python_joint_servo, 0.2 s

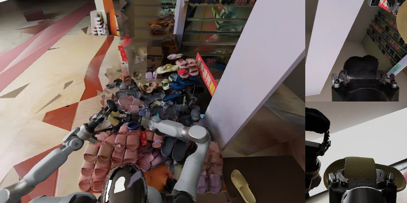R joints -144 -63 90 84 130 19 -45, 540 155 501, 11 97 24, 93 -2 -35, 77. L joints 117 1 -85 -125 50 11 -22, 468 135 665, 55 -72 44, 82 35 -45, 72. Camera -101 -65 1274, 70 -5 -71, -4 -100 3
right.servo_j([-2.511, -1.105, 1.569, 1.473, 2.277, 0.338, -0.791])
right.gripper.move(0.077)
left.servo_j([2.045, 0.021, -1.482, -2.183, 0.875, 0.192, -0.392])
left.gripper.move(0.072)

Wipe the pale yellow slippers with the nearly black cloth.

right.servo_j([-2.458, -1.127, 1.537, 1.501, 2.225, 0.331, -0.742])
right.gripper.move(0.050)
left.servo_j([2.045, 0.034, -1.482, -2.155, 0.870, 0.171, -0.421])
left.gripper.move(0.046)
